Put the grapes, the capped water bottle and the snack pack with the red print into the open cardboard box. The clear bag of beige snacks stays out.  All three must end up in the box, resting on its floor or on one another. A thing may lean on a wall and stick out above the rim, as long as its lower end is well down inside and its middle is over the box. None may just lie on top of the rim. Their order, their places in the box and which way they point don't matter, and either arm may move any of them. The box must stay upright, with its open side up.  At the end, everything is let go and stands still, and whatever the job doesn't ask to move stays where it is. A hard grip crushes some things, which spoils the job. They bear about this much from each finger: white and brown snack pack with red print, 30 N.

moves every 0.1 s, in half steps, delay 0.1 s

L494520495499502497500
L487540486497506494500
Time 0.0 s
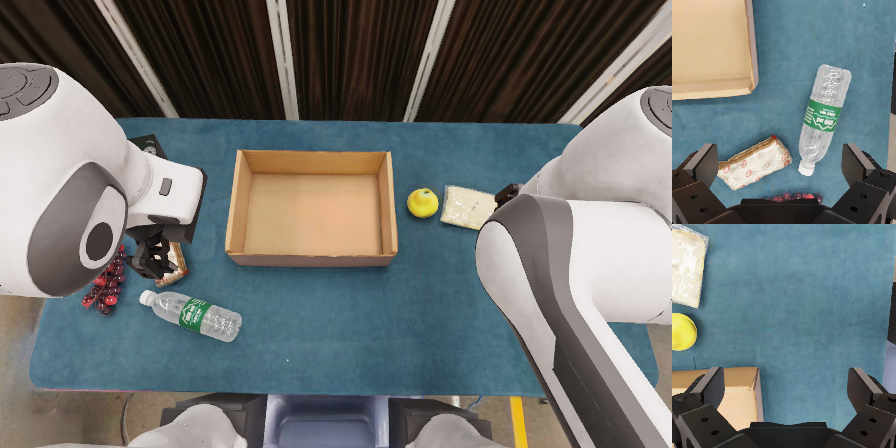C569 R562639290500600500496500400085e556556172 L437641295499600499491499400085e430555178

L478566477494508490500
L471586474493512487500
L471590474493512487500
L472594472493512487500
L472596472491512486500
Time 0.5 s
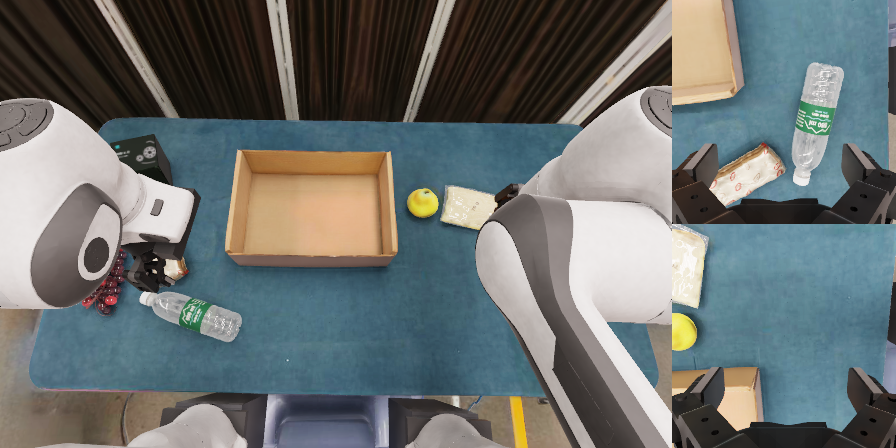C569 R562639290500600500496500400085e556556172 L433653291504600495486496401085e429554179

L471594474491512486500
L469596473491512486500
L469598473491512486500
L469594473490512488500
L470594471490512488500
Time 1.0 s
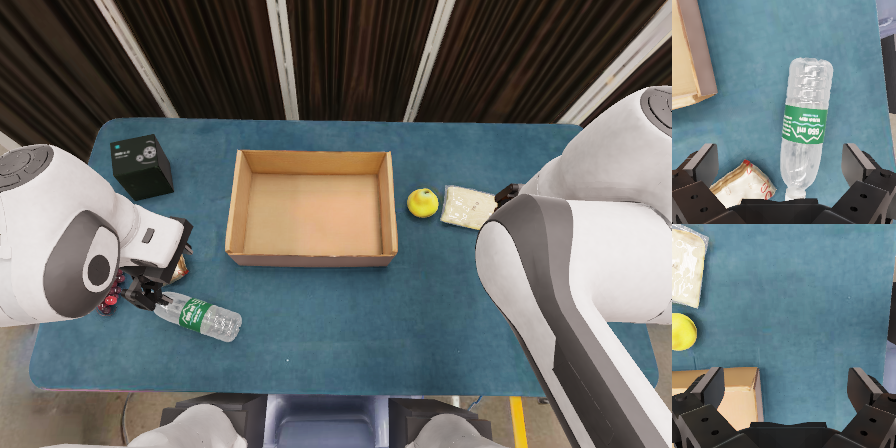C569 R562639290500600500496500400085e556556172 L428669285512599489478492403085e427552186

L471590474491512491500
L472582476491510491500
L477570479493508492500
L482550486494506495500
L486542488496504495500
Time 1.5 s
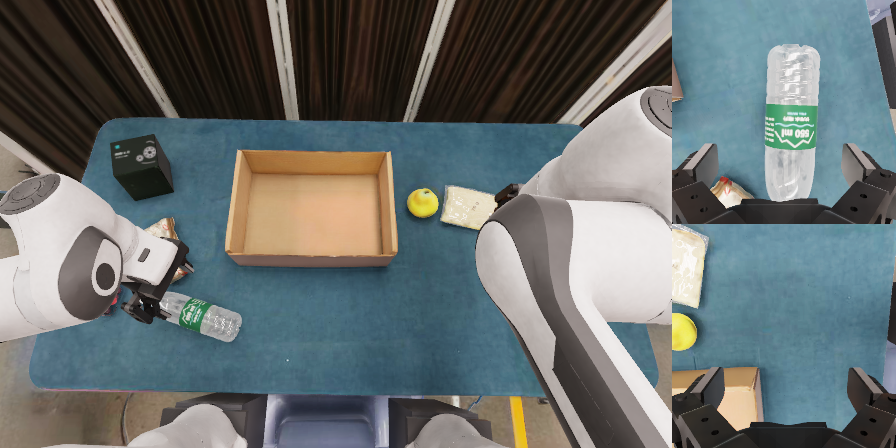C569 R562639290500600500496500400085e556556172 L424682281516597483472488405085e426549196

L489536490497504496500
L490534493498504495500
L491532491498504495500
L491532491498504495500
L494530490498502495500
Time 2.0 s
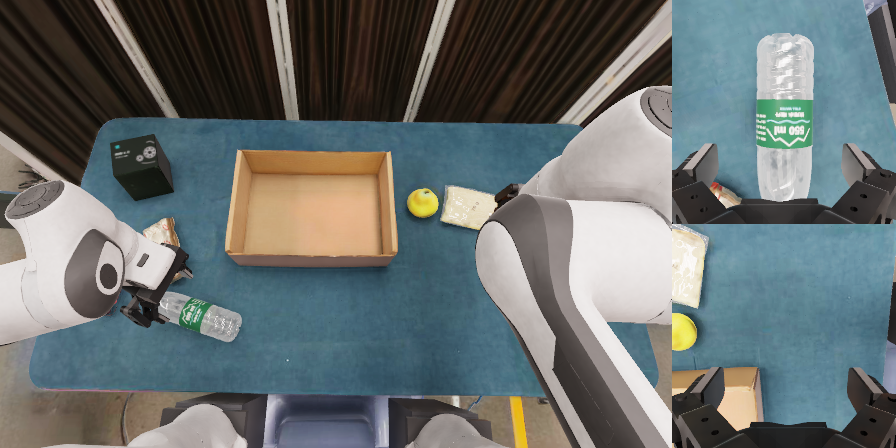C569 R562639290500600500496500400085e556556172 L422686280516597481469487406085e425548202

L496530491498502495500
L497530492498502495500
L499524493
L502520496
L504514497
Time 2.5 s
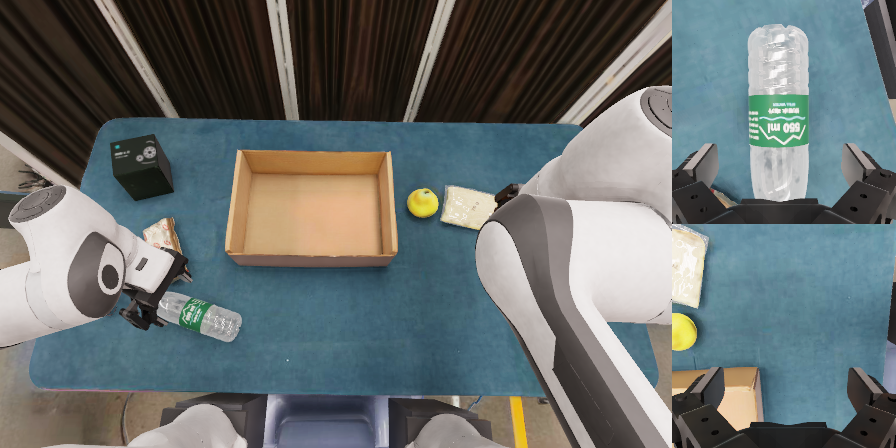C569 R562639290500600500496500400085e556556172 L420689279517596479468485406085e425548205

L505512498
L504510500
L504510500
L505510498
L504508497
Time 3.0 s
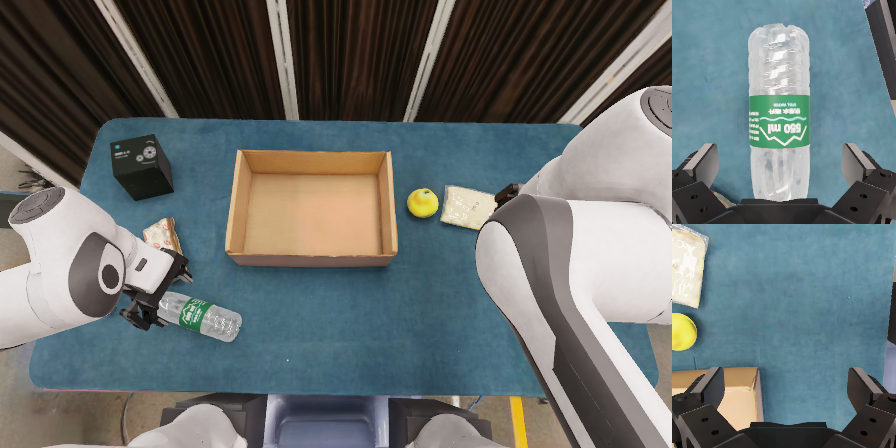C569 R562639290500600500496500400085e556556172 L420690279518596480468486406085e425548206

L504504497
L504500500
L504498502
hold
hold
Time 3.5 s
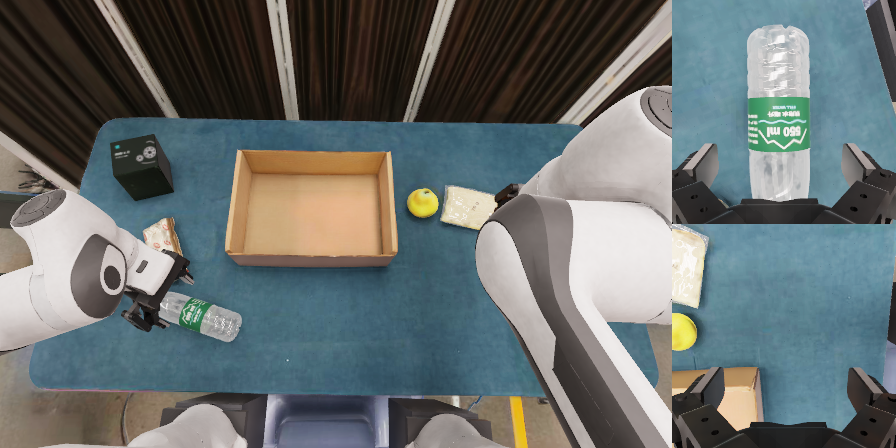C569 R562639290500600500496500400085e556556172 L421691278518596479468486406085e425548207

hold
hold
L504518497
L506540492
L507564486
L507576481
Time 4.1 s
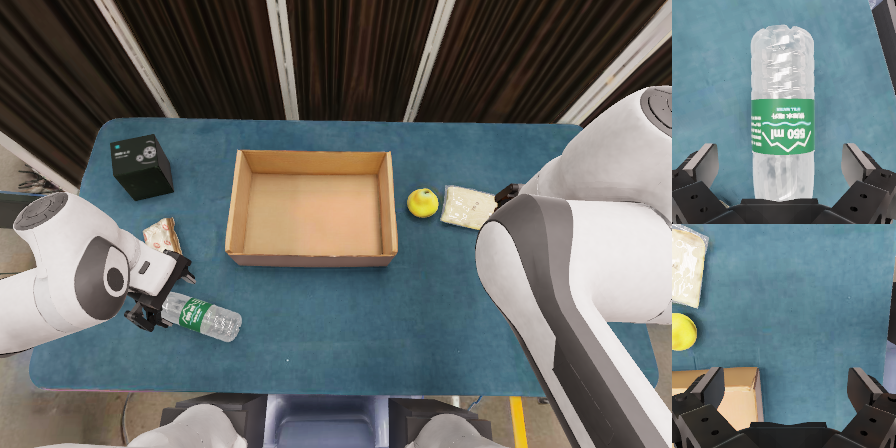C569 R562639290500600500496500400085e556556172 L422694279519596481468488406085e425548211

L503574481
L500564487
L498552490
L498542495
L497534496
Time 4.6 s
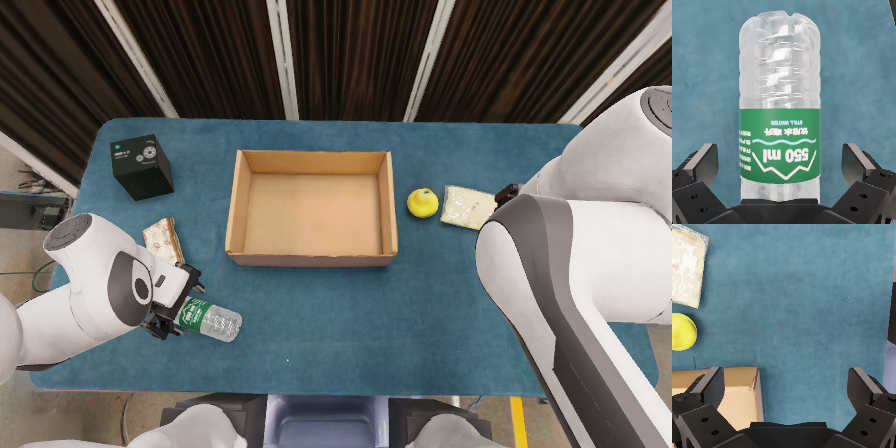C569 R562639290500600500496500400085e556556172 L423705276519596481469487406085e426548223

L497528496
L498524499
L497518501
L497518501
L499518502
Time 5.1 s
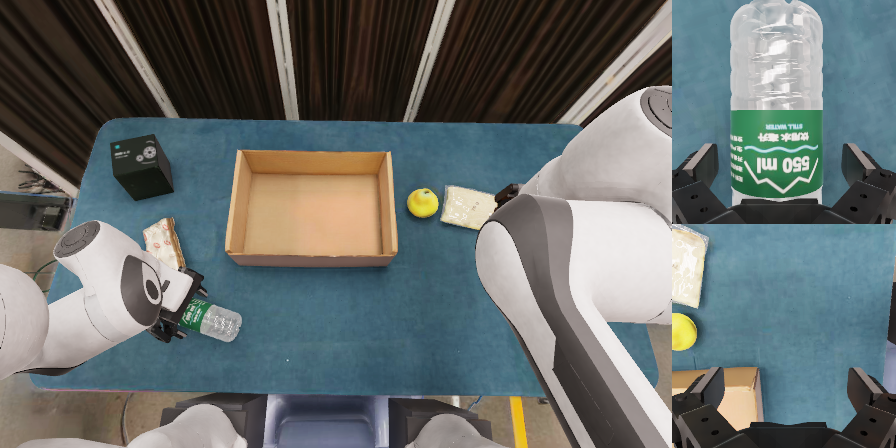C569 R562639290500600500496500400085e556556172 L423709275519596480469487406085e427549230

L499518502
L498514504
L500510504
L501506507
L501504507
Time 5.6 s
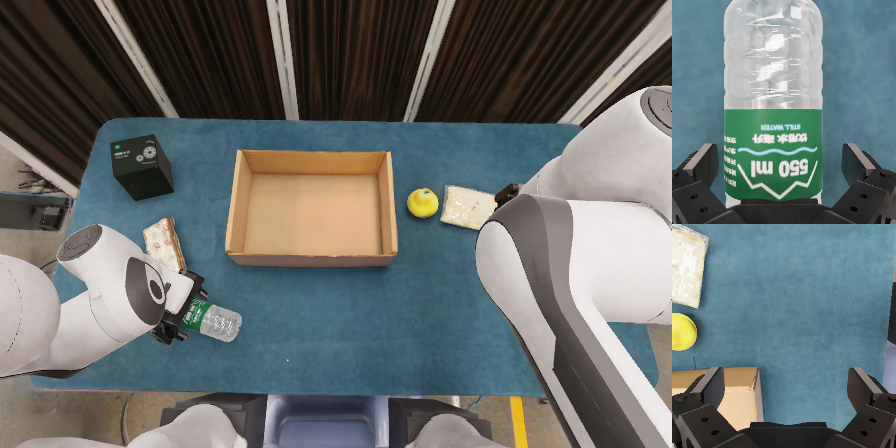C569 R562639290500600500496500400085e556556172 L422711274519596480469487406085e428550232

L501502507
L502502505
L502502505
L503502504
hold
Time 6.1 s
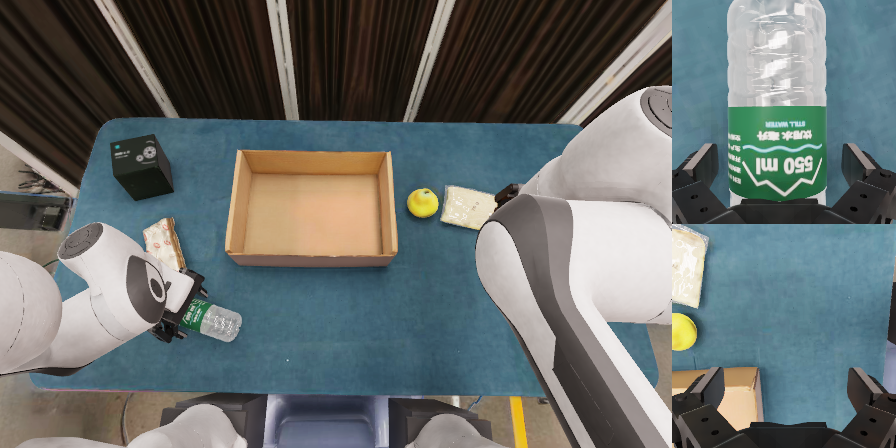C569 R562639290500600500496500400085e556556172 L422711275518596480468487406085e428550233

hold
hold
hold
hold
hold
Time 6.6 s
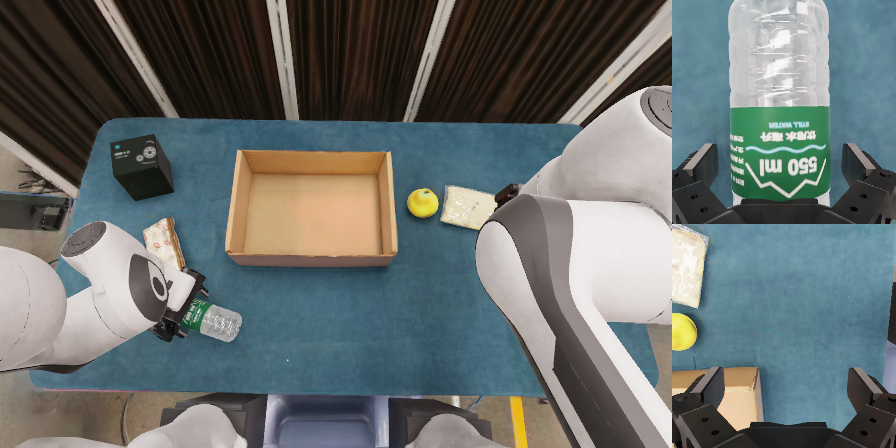C569 R562639290500600500496500400085e556556172 L422711275518596480468486406085e428550234

hold
L501498498501498498478
L501498498501498498478
L501498498501500498470
L501496498500500500486
L500496500500500500491
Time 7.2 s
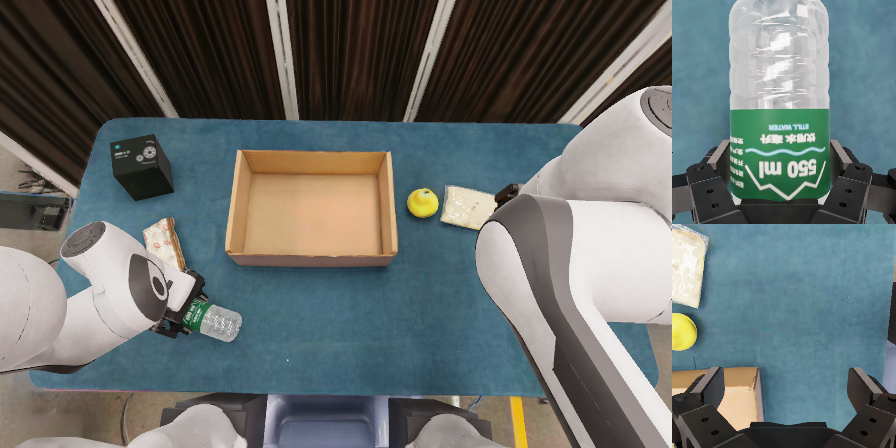C569 R562639290500600500496500400085e556556172 L423711275519596480468486406060e428550234

L500494500500500500494
L500484500500500500494
L502474501500500500494
L504452505500504500490
L506430510
L512398520504510500490
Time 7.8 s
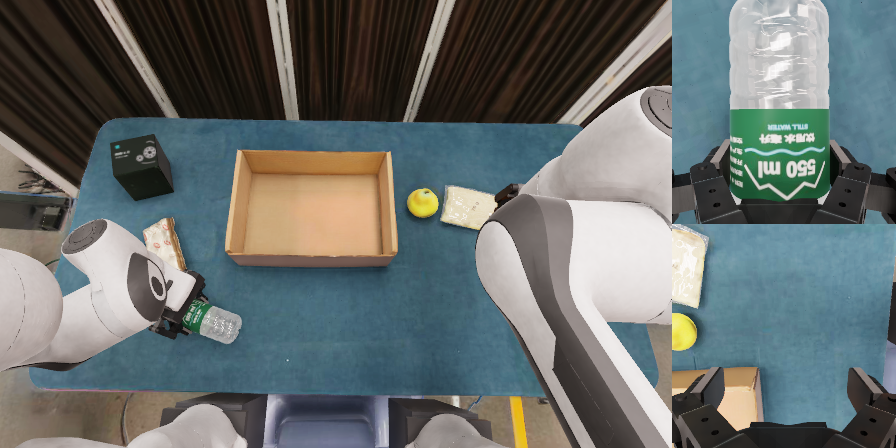C569 R562639290500600500496500400085e556556172 L423709274518595476466484408060e428549229

L518374525507516499490
L522354527509522500490
L524344528508526502490
L519358524509524505490
L513376518508522506490
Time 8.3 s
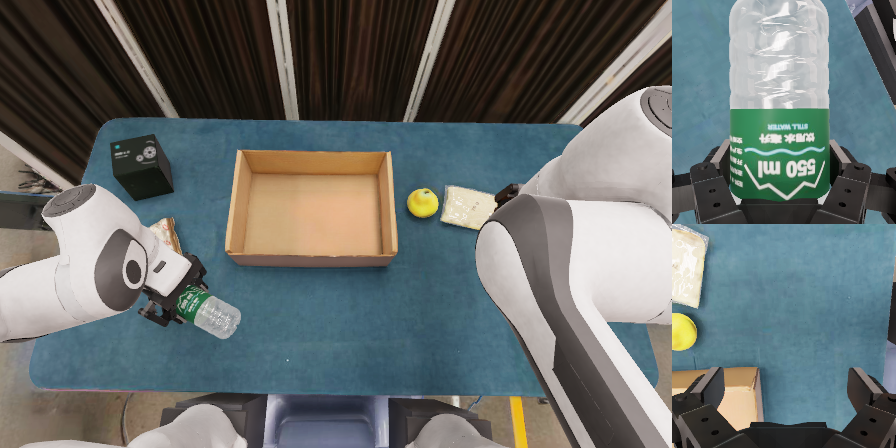C569 R562639290500600500496500400085e556556172 L429687279518595474451486414060e425548209

L502418510505514507490
L491452504505506507490
L487478503503502508490
L484488501503500508490
L485490499501500507490
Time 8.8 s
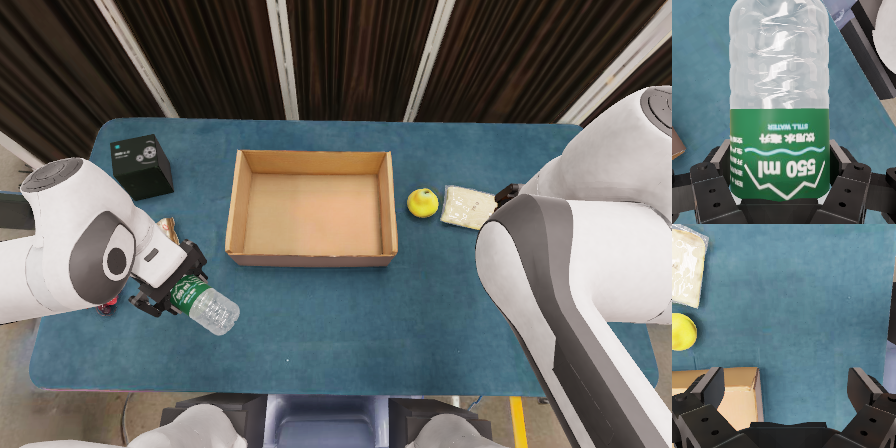C569 R562639290500600500496500400085e556556172 L431678280517595475446488416060e425549198

L486490502503500508490
L488490501502498505490
L492488503
L496490503
L499492502
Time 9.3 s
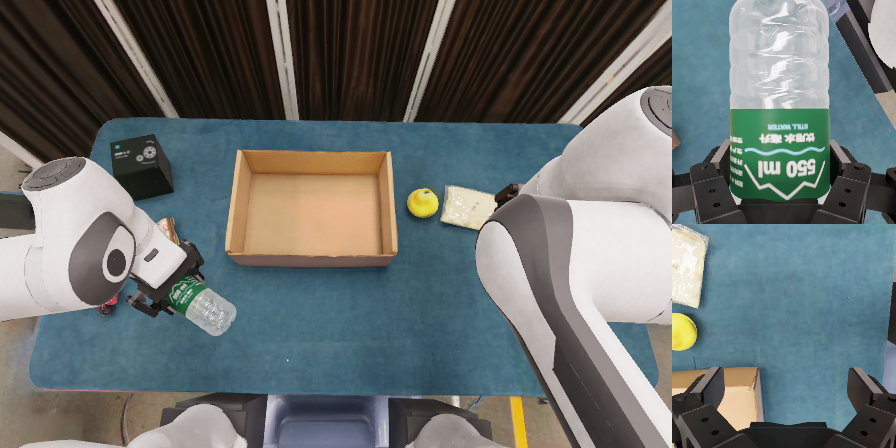C569 R562639290500600500496500400085e556556172 L429677280514596475447486417060e425549197

L500496500
hold
hold
hold
hold
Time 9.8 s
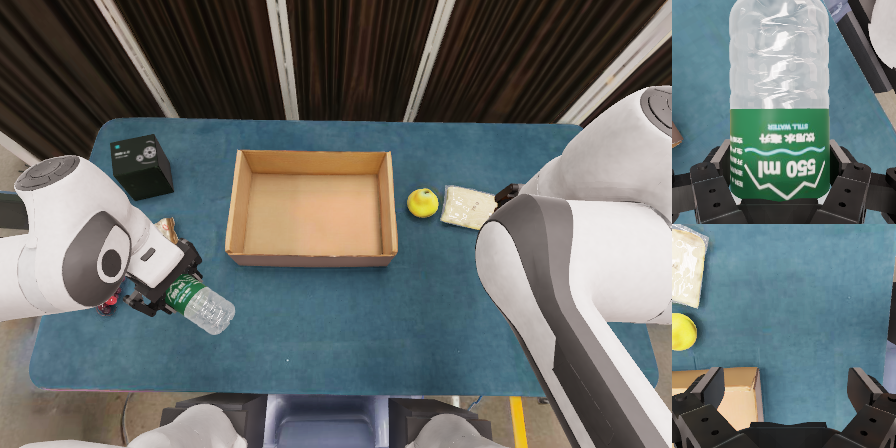C569 R562639290500600500496500400085e556556172 L429676280514596476447487416060e424549196

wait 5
L522504514500504500490
L541502530
L562502546500506500490
L578504563500506500490
L587506575500506500490
L592510579498506499490
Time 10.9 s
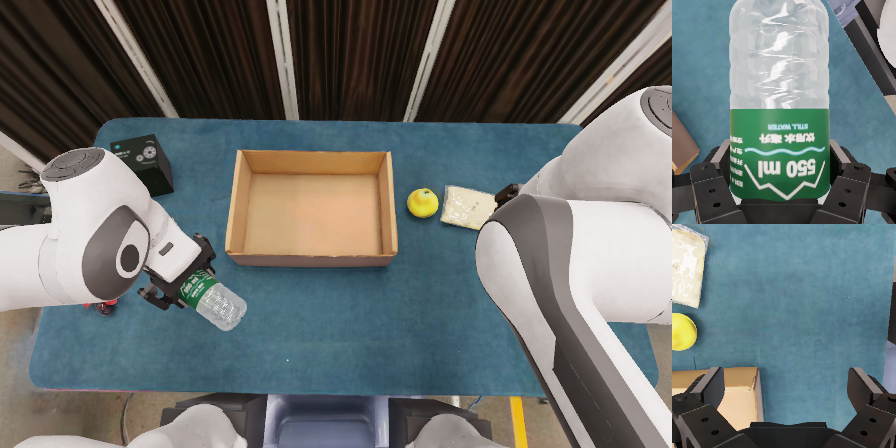C569 R562639290500600500496500400085e556556172 L437675285512596476443487419060e424549200

L591512581498506499490
L591512581496504498490
L569512563
L572512562497502496490
L575512564
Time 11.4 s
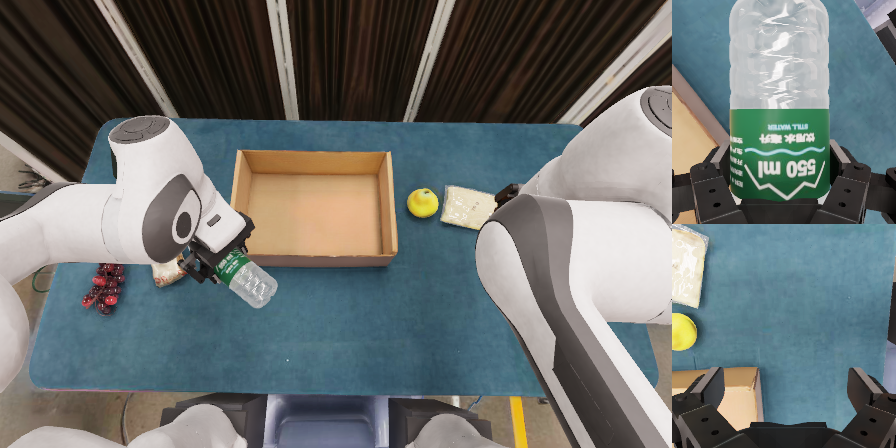C569 R562639290500600500496500400085e556556172 L450676295509596475439486422060e428547213

L586510569500502496490
L572510557
L577512560500502496490
L580512562498502495490
L589512567498504495490
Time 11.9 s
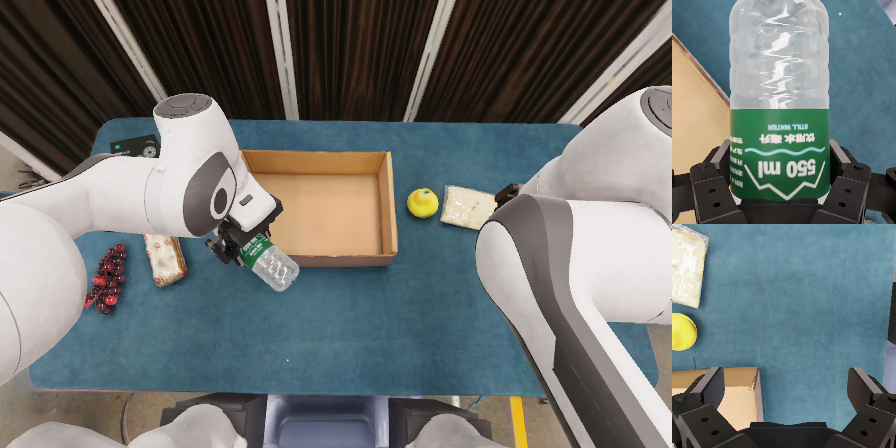C569 R562639290500600500496500400085e556556172 L461675304508597475436486425060e433548223

L575512555
L580514555496502495490
L583514557496502495490
L592512561496502495490
L576510549495500493490
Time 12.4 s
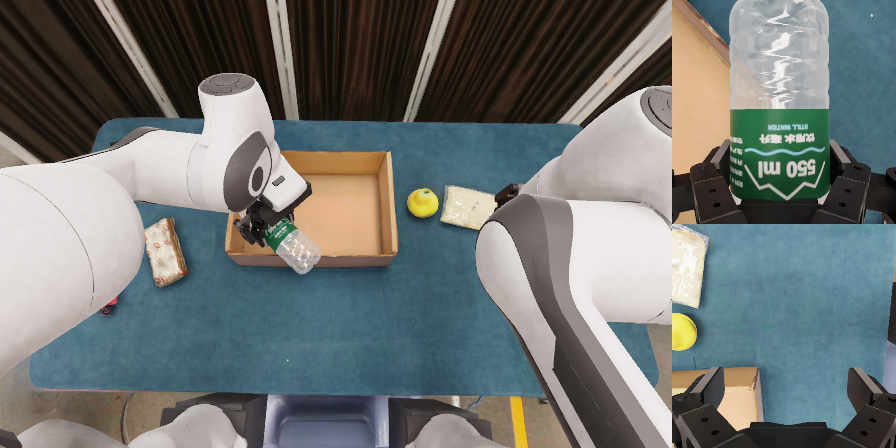C569 R562639290500600500496500400085e556556172 L473676313506597476432486428060e439550232

L580514550495502493490
L583516552494502495490
L591516559494504495490
L577516547494502495490
L581522549494502495490
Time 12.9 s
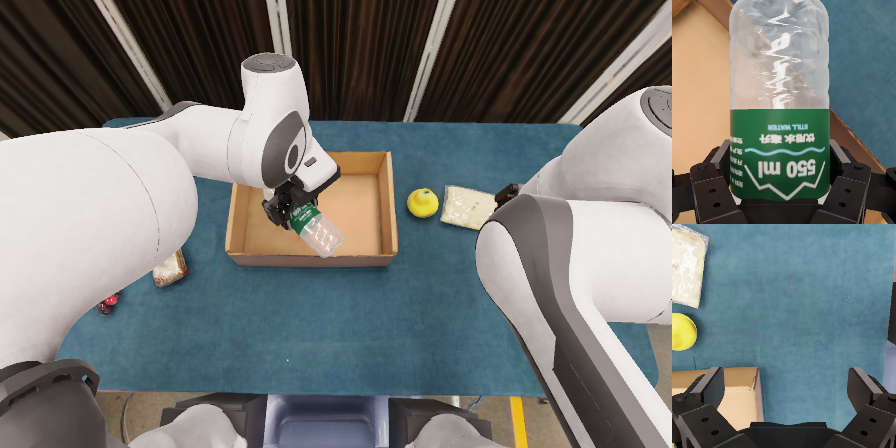C569 R562639290500600500496500400085e556556172 L484676322505597476429486431060e444553241

L584528550494504495490
L590532556495504493490
L575528546495502493490
L573544542494504495490
L569558540492506494490
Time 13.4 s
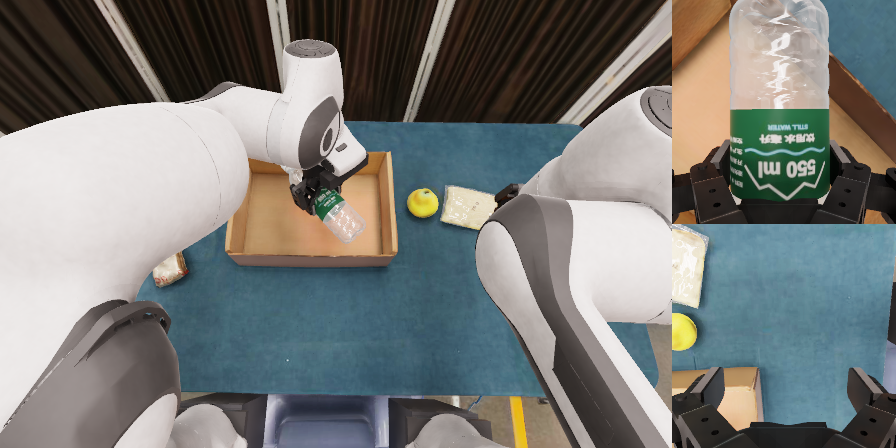C569 R562639290500600500496500400085e556556172 L496679330504597476426487434060e451559250

L567566539492506494490
L554584530494506495490
L541600521494508495490
L528588512495506493490
L520588510497506492490
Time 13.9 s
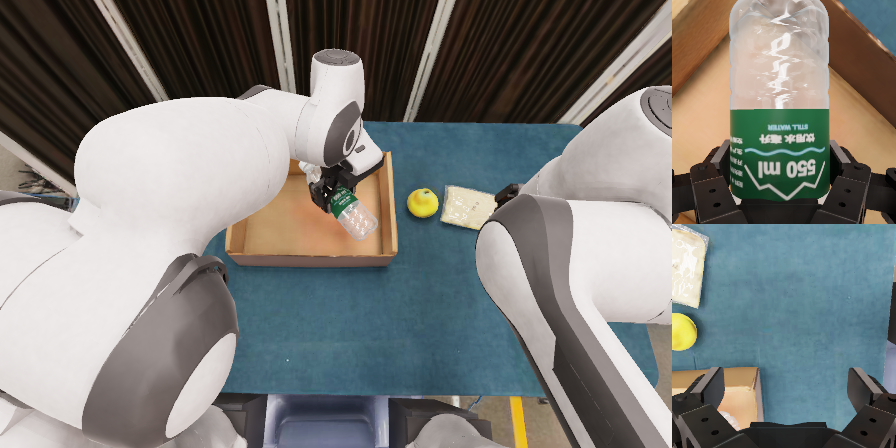C569 R562639290500600500496500400085e556556172 L502692334502596473424484437060e456566259

L518586509497506492490
L516578508499504493490
L517574507497504492490
L517560507497504492490
L517550507498502490490
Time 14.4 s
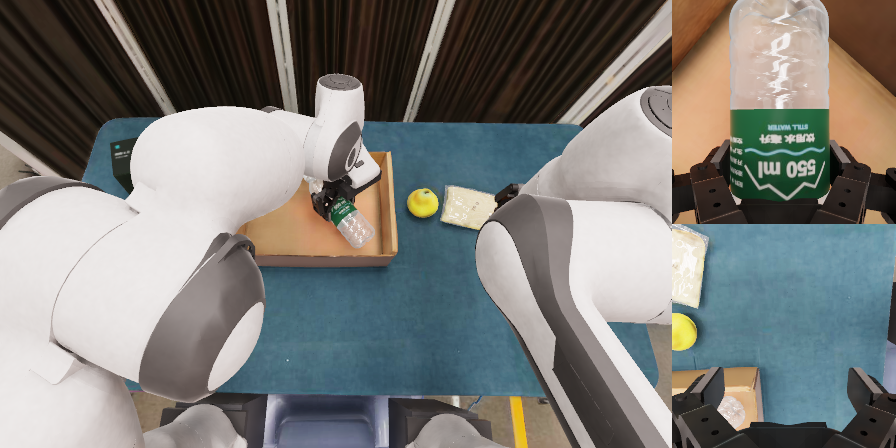C569 R562639290500600500496500400085e556556172 L502704334501596473423483439060e459572264

L517536507500502491490
L517526507500500491490
L516518504498500490518
L516516504497500492518
L516516504497500492518
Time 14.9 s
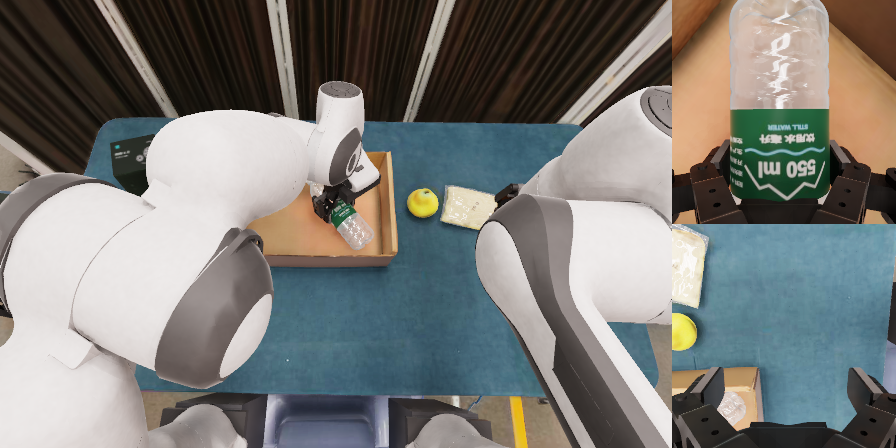C569 R562639290500600500496500400085e556556172 L502706335501596474422484439070e460573266

L514516498497500492508
L512512495497500494500
L506502497497500494500
L506478501
L508456502
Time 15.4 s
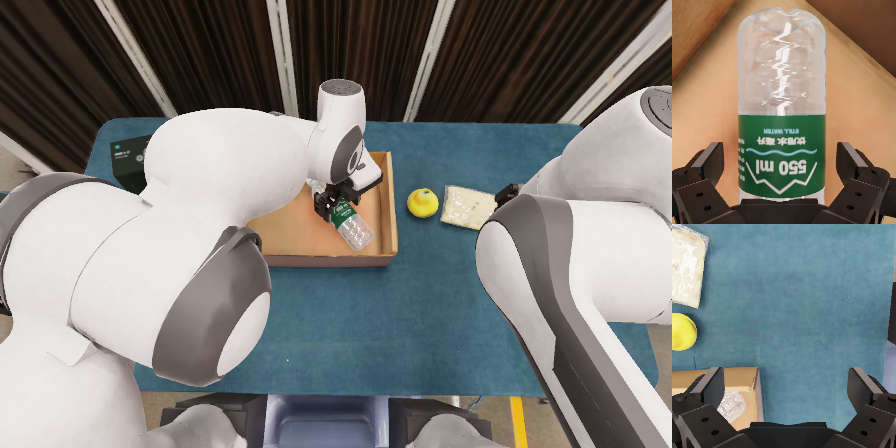C569 R562639290500600500496500400085e556556172 L504705336503596474422486440078e459573265

L507424499507498499500
L506400497515498501500
L500378491529498504507
L491368482538498509507
L485382477539498511507
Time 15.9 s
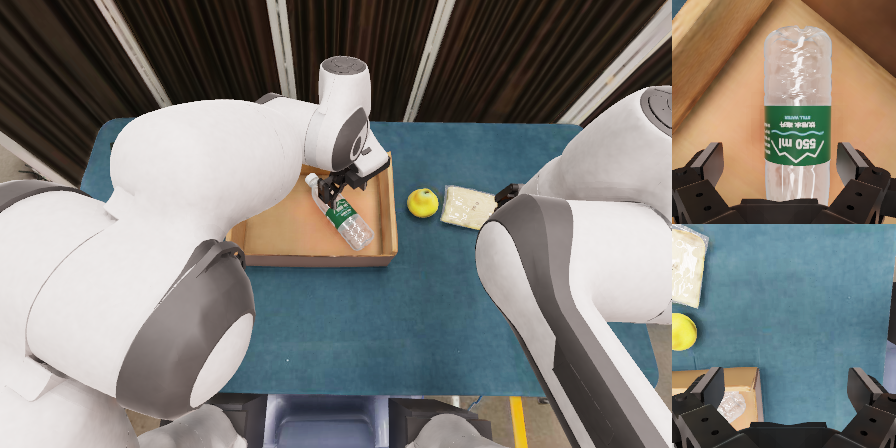C569 R562639290500600500496500400085e556556172 L508689340505599484421494439085e456566259

L482400475535498511500
L478442477525498508500
L475478483514496507500
L477504488508496506500
L479514493505496507500
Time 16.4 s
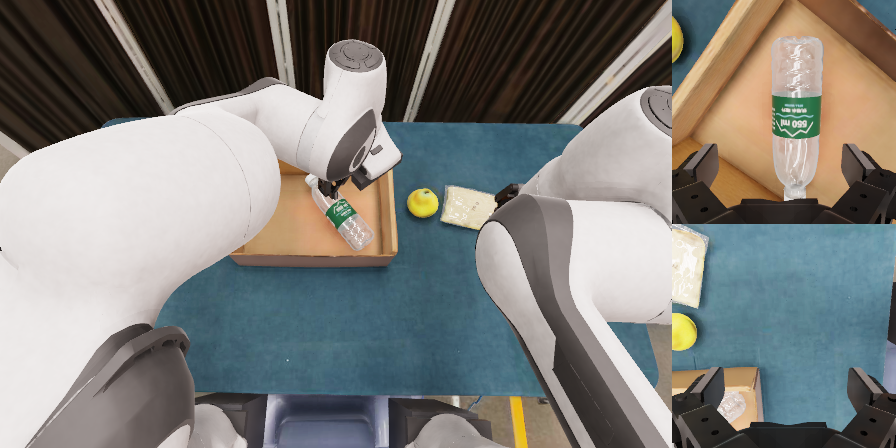C569 R562639290500600500496500400085e556556172 L507674337503600498421501438085e452558247

L482514495505498507500
L487510495506498505500
L491506495504498505500
L494502495
L496496495
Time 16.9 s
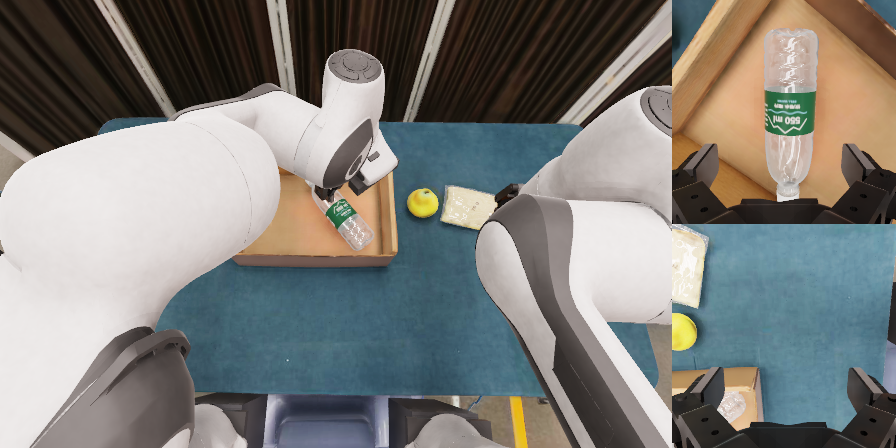C569 R562639290500600500496500400085e556556172 L506677337500600500422500438085e452557246

L496494498
L498494499
L498496499
hold
hold
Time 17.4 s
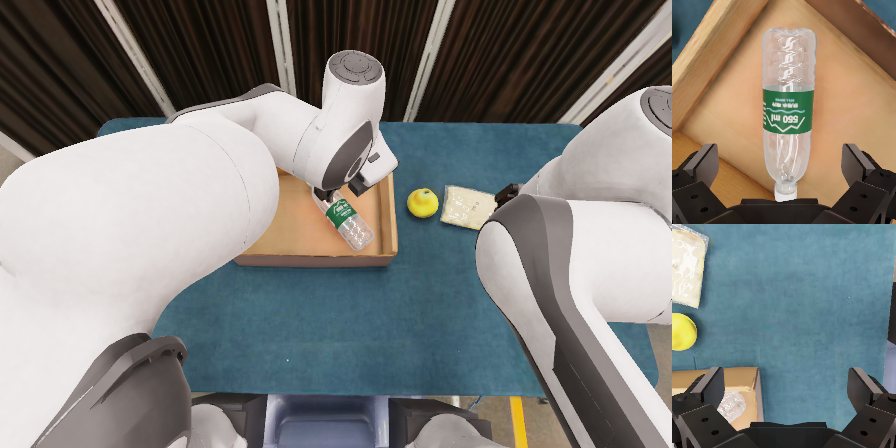C569 R562639290500600500496500400085e556556172 L505676337500600500422500437085e452557245

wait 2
L473498491500494500500
L444496482502486501500
L446496483502488501500
L431492476502486501500
L424490472502484501500
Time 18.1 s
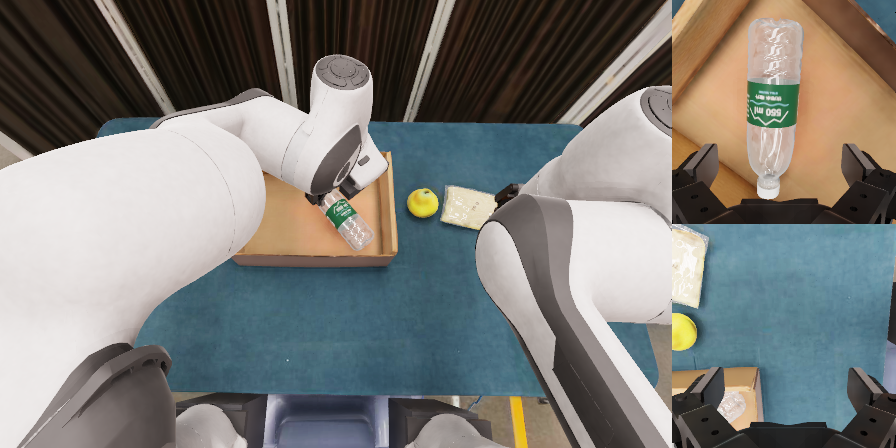C569 R562639290500600500496500400085e556556172 L498676335499600500426500433085e449555243

L414488467502480501500
L431490473503484499500
L427490471504484500500
L424490472504482500500
L415490467504480502500
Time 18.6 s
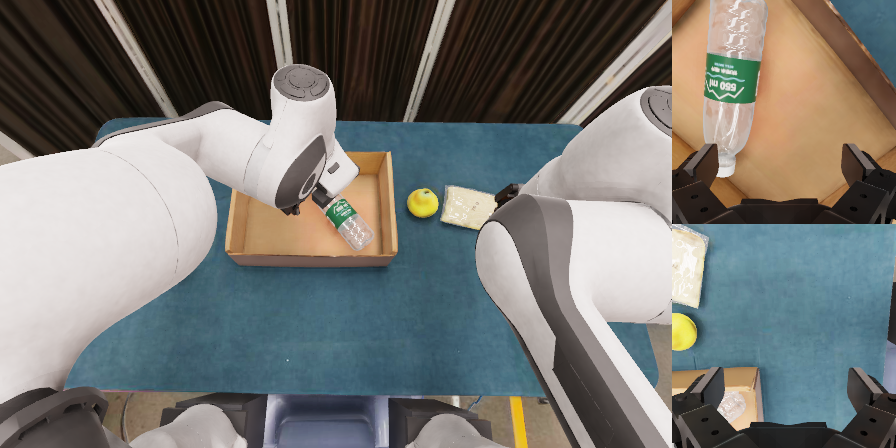C569 R562639290500600500496500400085e556556172 L484675330498600502434500425085e443551236

L430490475502484501500
L426488473504484502500
L423488474504482502500
L415488469504480502500
L430490475504484500500
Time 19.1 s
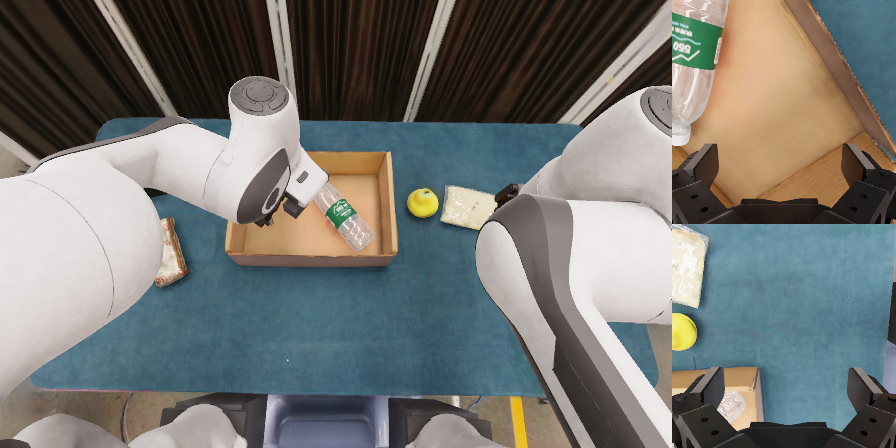C569 R562639290500600500496500400085e556556172 L470674324495600502443499418085e438549229

L425488475504482500500
L422488473504480502500
L414488471504478502500
L431488478504484502500
L427488476504484502500
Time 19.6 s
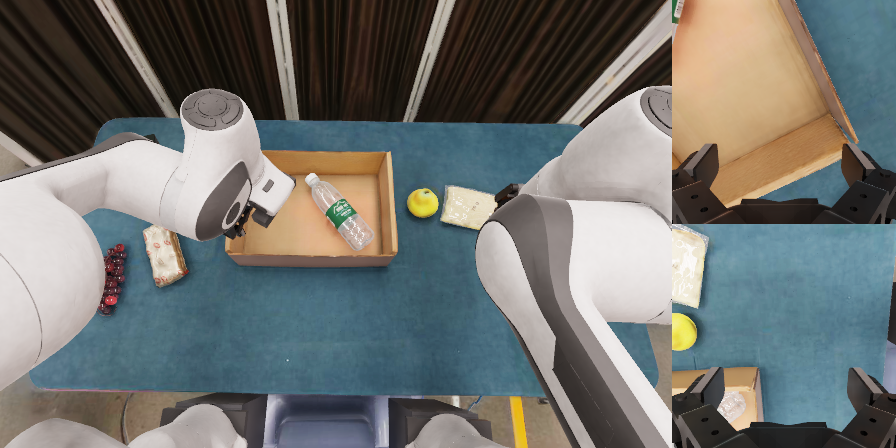C569 R562639290500600500496500400085e556556172 L455673319494600502453499412085e432548221

L423486474504482502500
L414486471504480502500
L428486478504484502500
L424486477504482502500
L422484473504480502500
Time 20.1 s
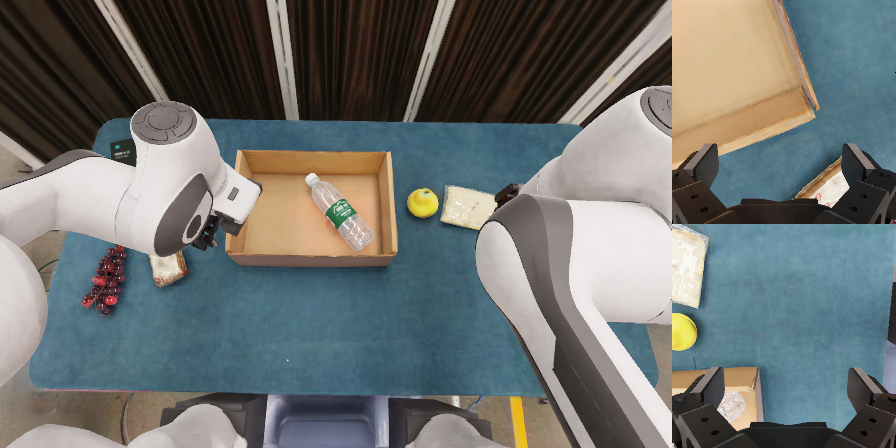C569 R562639290500600500496500400085e556556172 L442672314492600503463500407085e428547214

L412486470503478504500
L425486475501484503500
L423484474501482503500
L420484472501482503500
L409484466501478503500
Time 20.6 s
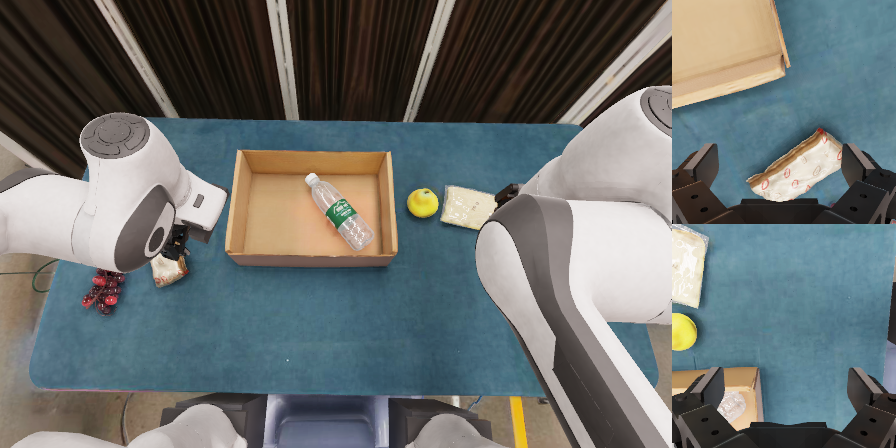C569 R562639290500600500496500400085e556556172 L428672310490599503473500404085e426548207

L424484472501482503500
L421484470501482503500
L419482469500482504500
L410482465500478504500
L425484470498482504500
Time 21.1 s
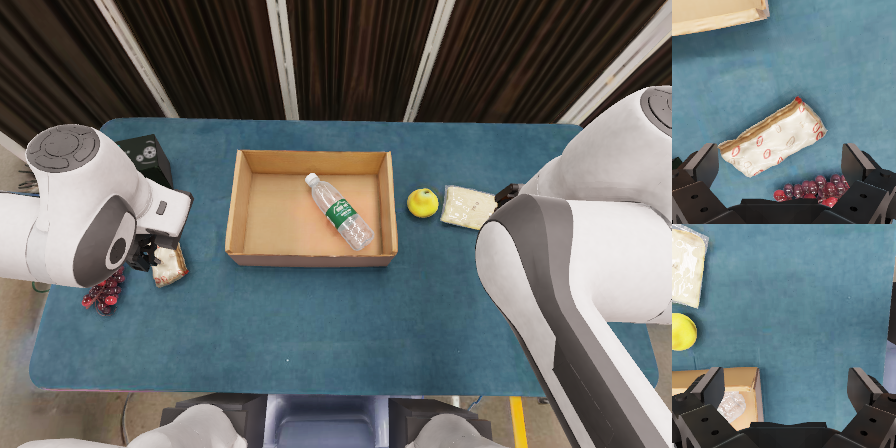C569 R562639290500600500496500400085e556556172 L414671305488599503485501401085e425548201

L421482470498482504500
L419482469498482504500
L415482469500480504500
L421484470500482504500
L432484474500484504500
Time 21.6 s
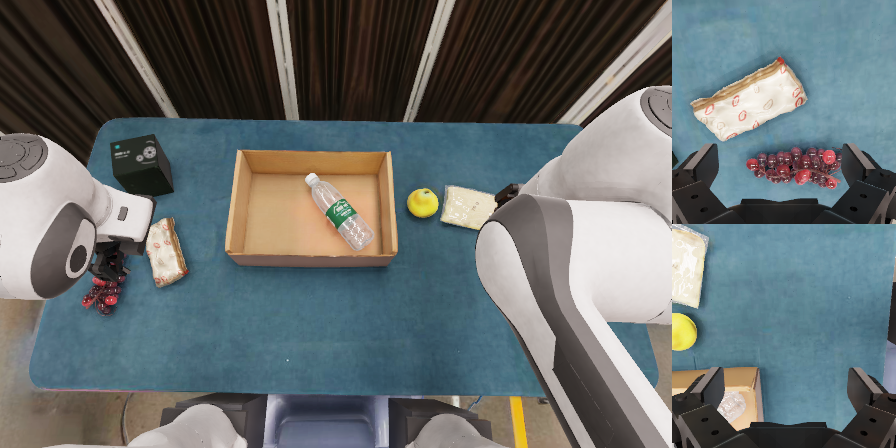C569 R562639290500600500496500400085e556556172 L400669300486599501496501400085e425549198

L445486476498486504500
L454486481499488502500
L459488483499490502500
L463486485499492502500
L466486487498492504500
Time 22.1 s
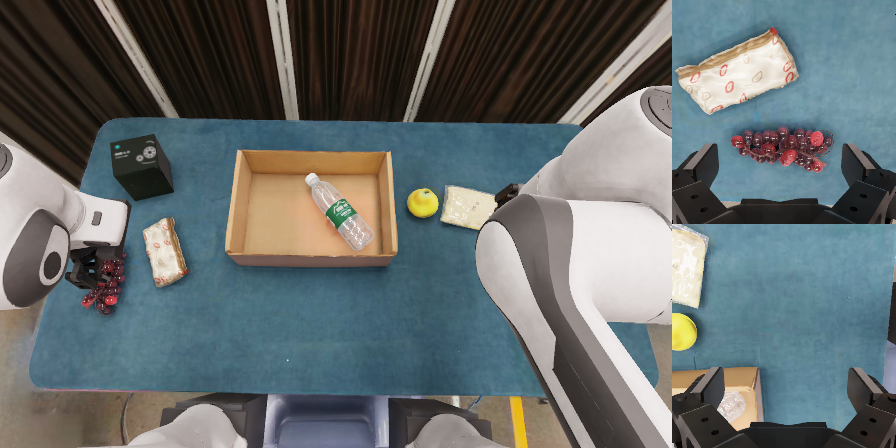C569 R562639290500600500496500400085e556556172 L393669297486599501502501400085e426549196

L468486488498492504500
L468486488498492504500
L466486487499494502500
L470486489497494501500
L475486492
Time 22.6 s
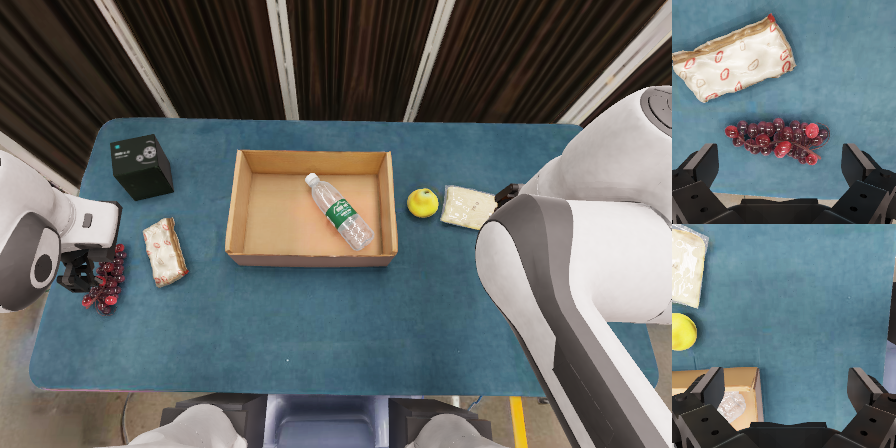C569 R562639290500600500496500400085e556556172 L389669296485599500506501400085e426549196

L480486494
L484484496
L483484498
L485486499
L488488501
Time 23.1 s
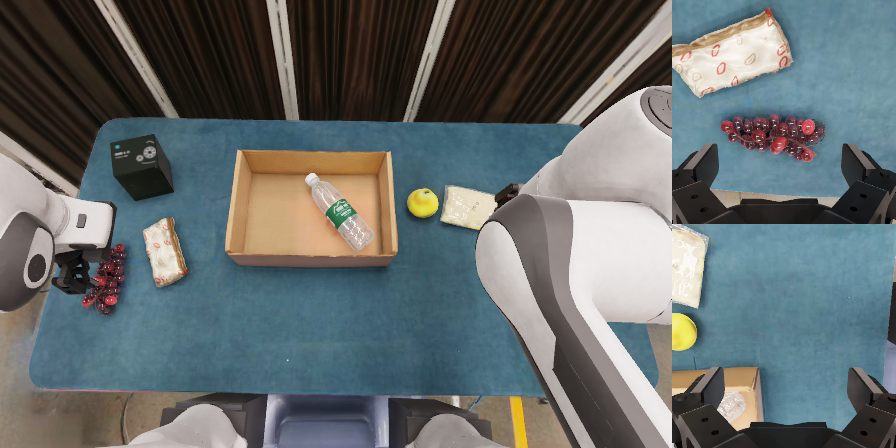C569 R562639290500600500496500400085e556556172 L388668295485599499507500400085e426549195

L493494501
hold
hold
hold
hold
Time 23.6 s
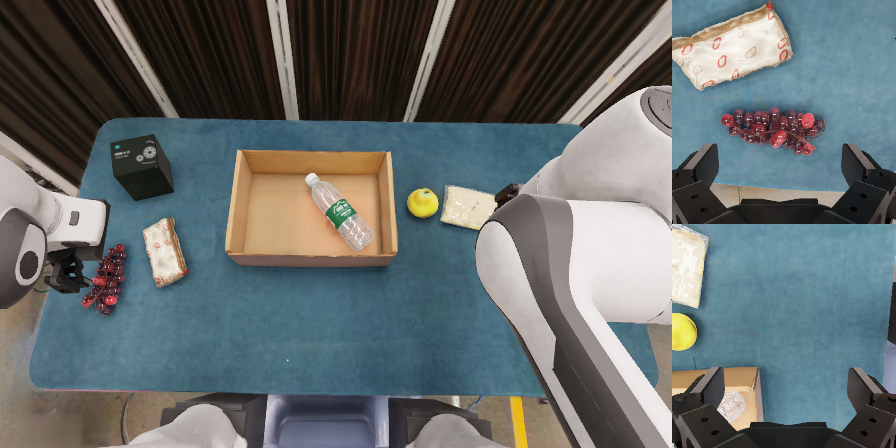C569 R562639290500600500496500400085e556556172 L387667295485599499507500400085e426549195

hold
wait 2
L497510501502490501500
L493516501502480501500
L488526501503466499500
L487536504504454500500
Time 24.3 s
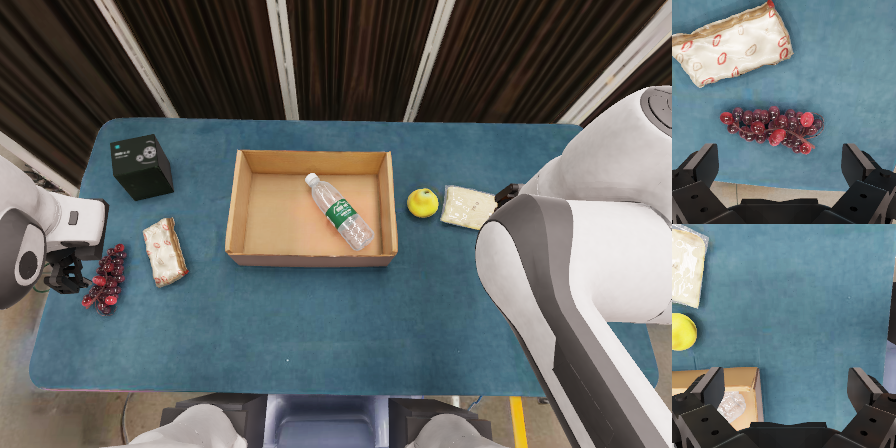C569 R562639290500600500496500400085e556556172 L386667295484599499513501401085e426549196

L485546508505448498500
L485550512505444498500
L486552513505442498500
L485552515505442498500
L486550518506442497500
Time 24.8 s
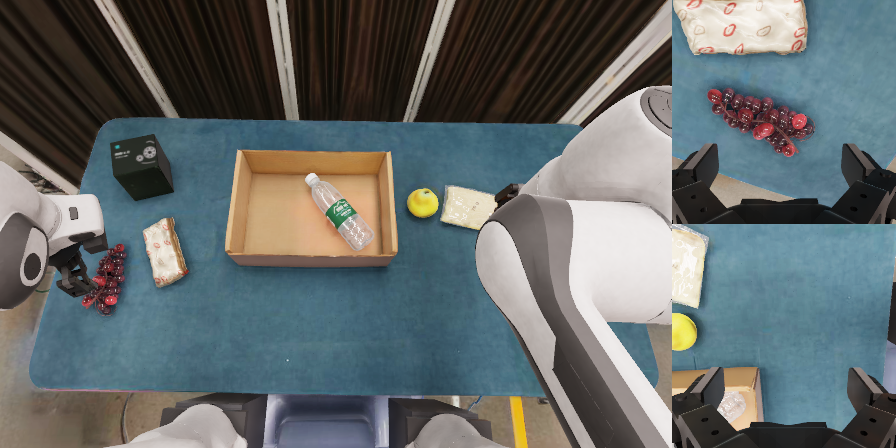C569 R562639290500600500496500400085e556556172 L382673293484599496543503410085e426548202

L484548519508440497500
L483546520508440497500
L483546520507440499500
L483546520507440499500
L483546520507440499500
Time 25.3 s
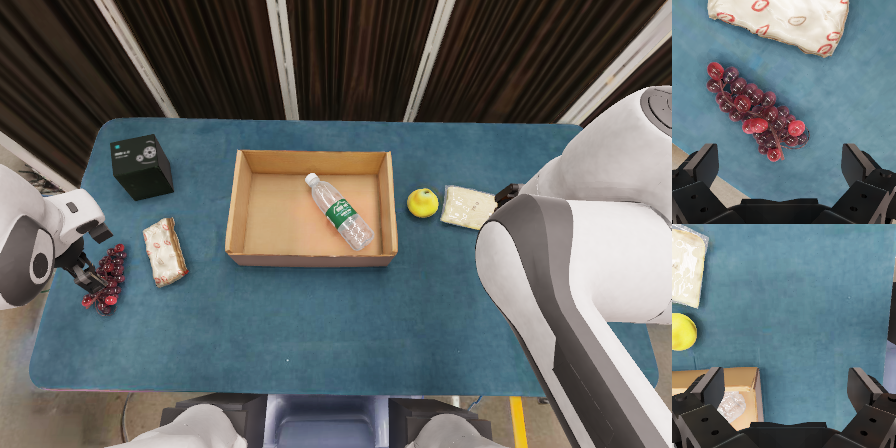C569 R562639290500600500496500400085e556556172 L378680294485599494571507430085e425547211

L483548520507440499500
L481548519507440499500
L481548519507440499500
L481548519504440500500
L481548519504440500500
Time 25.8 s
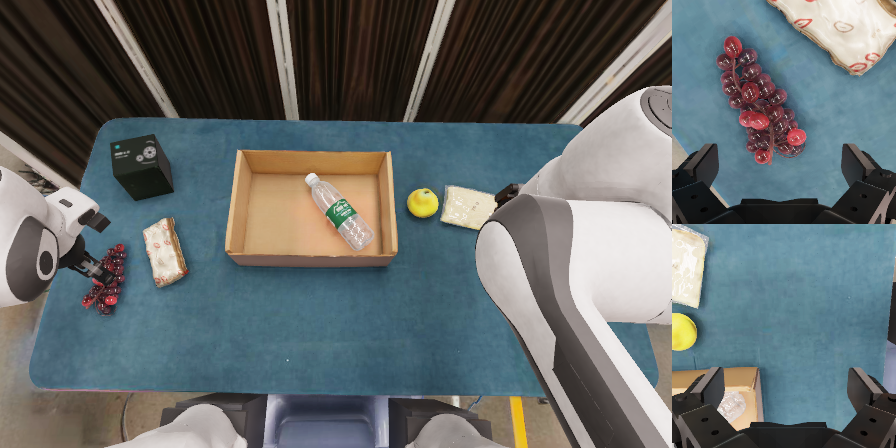C569 R562639290500600500496500400085e556556172 L375686294486599492590509458085e424548220

L480548521506442501500
L487540520506456501500
L488538519504460500500
L489534517504462500500
L488530519504462500500
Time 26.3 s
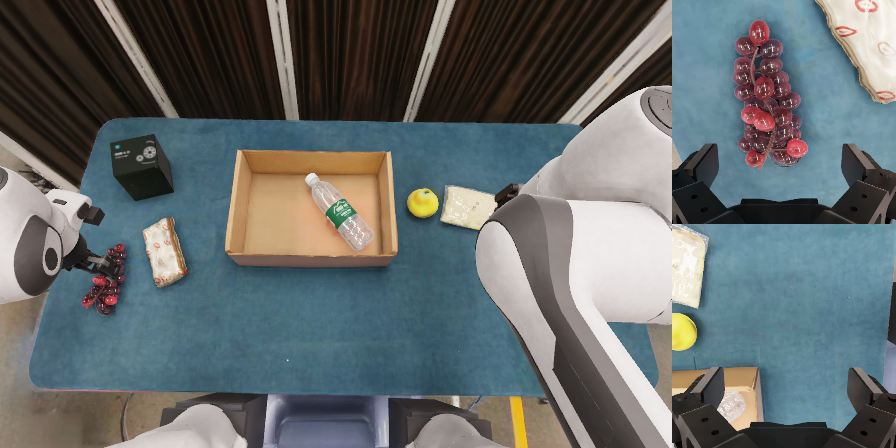C569 R562639290500600500496500400085e556556172 L372692294487599489598511483085e422549227

L491528518504468500500
L491528518504470500500
L489530517504468500500
L489530517506466501500
L490526515504472500500
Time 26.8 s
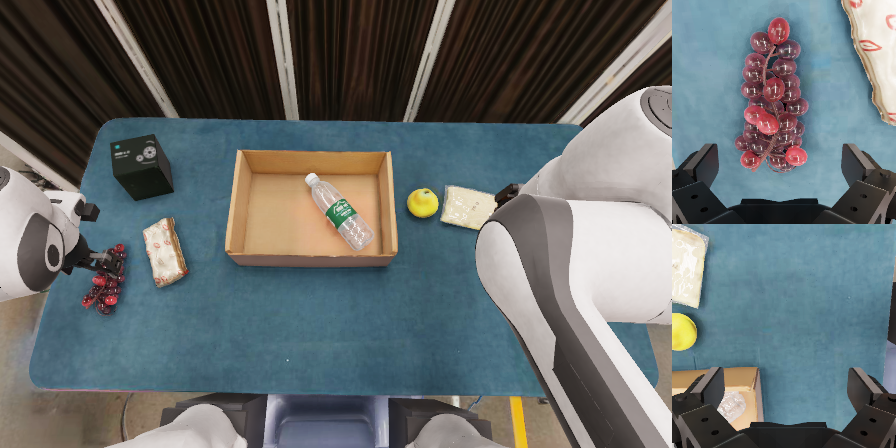C569 R562639290500600500496500400085e556556172 L371694295488598488599512499085e420550231

L493522514504480500500
L494518515504486500500
L497514514504490500500
L497514514504490500500
L498512512503492499500
